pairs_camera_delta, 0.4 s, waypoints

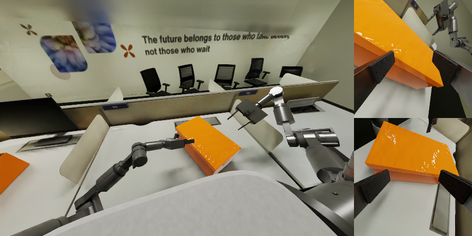R 412 39 713, -70 66 26, -53 -73 42, 92. L 77 151 650, 87 0 50, 49 -16 -86, 71. Base. Head -14 40. Camera 756, -2 -76 -65

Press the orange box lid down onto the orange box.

R: position x=-55 y=+35 z=+15 rotation rx=-10.5 ry=+3.6 rz=-4.3 grip=+1 | L: position x=+15 y=-9 z=+14 rotation rx=+23.5 ry=-7.1 rz=+15.7 grip=+21 | base forward=+0 left=+0 turn_left=+0.0 | head pan=+0.0 tilt=-0.1
